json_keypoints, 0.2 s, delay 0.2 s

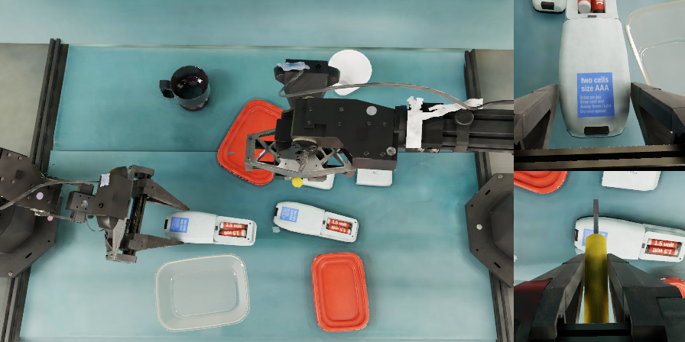R 62 -52 152, 4 -3 -100, -5 -100 3, 15. L -13 140 76, -9 -85 -53, -99 10 1, 52. Camera -144 7 835, 29 1 -96, 2 -100 0
{"right": {"points": [56.5, -47.9, 271.5, 62.7, -34.0, 151.1, 61.0, -69.3, 152.2]}, "left": {"points": [-2.3, 241.2, 139.2, -49.3, 143.3, 76.6, 22.6, 136.0, 75.7]}}

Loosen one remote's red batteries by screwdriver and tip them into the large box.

{"right": {"points": [100.5, -72.6, 286.8, 107.3, -62.8, 167.0, 106.0, -82.7, 167.0]}, "left": {"points": [-24.5, 252.5, 159.6, -56.4, 145.1, 113.6, -24.4, 140.5, 113.4]}}
